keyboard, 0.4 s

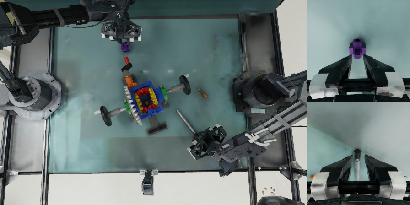R 196 765 -18, -16 97 20, -79 0 -61, 26. L -115 736 383, -2 100 -1, 100 2 -6, 22. Camera 797, 2 99 16, 100 -2 0

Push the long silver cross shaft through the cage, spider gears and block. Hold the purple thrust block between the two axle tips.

R> a3 f9 w2 L> f10
